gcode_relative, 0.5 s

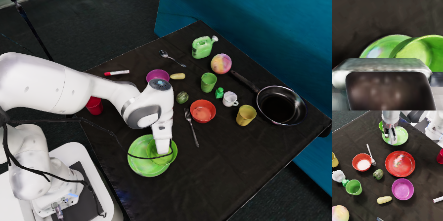R 415 -134 89, -14 -19 -97, -47 -85 23, 2. Camera 230 -435 860, 31 44 -84, 82 -57 0

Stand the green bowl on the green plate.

G91 G1 X-17.1 Y29.1 Z-19.0 A0.2 B0.0 C0.2 S0.0
